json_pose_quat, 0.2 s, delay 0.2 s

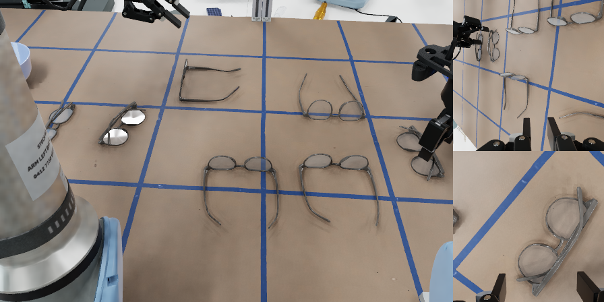R 400 -330 57, 0 0 -100, 66 -75 0, 72. L 526 175 243, 2 -74 -68, -11 67 -73, 20. Camera -134 47 572, 69 4 -72, 6 -100 1
{"right": {"position": [0.400, -0.330, 0.057], "rotation": [0.000, 0.935, 0.355, 0.001], "gripper": 0.072}, "left": {"position": [0.526, 0.175, 0.243], "rotation": [0.015, 0.054, -0.914, 0.401], "gripper": 0.020}}

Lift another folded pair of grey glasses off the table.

{"right": {"position": [0.400, -0.331, 0.009], "rotation": [0.000, 0.936, 0.351, 0.000]}, "left": {"gripper": 0.019}}
